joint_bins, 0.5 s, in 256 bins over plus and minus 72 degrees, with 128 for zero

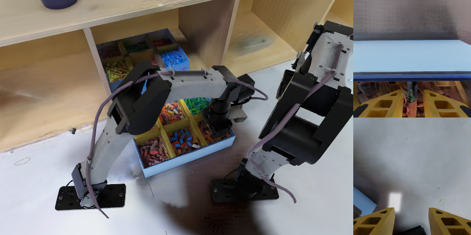R joints -36 79 74 -76 -2 -11, 211 -376 186, 14 -6 -99, -42 -91 0, 34. L joints -63 128 104 -64 2 7, 196 -165 47, 0 -4 -100, -94 -33 1, 18. Camera -207 -5 710, 57 -4 -82, -5 -100 1

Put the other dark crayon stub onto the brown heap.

128 128 128 128 128 128 91 137 94 97 132 125 117 49
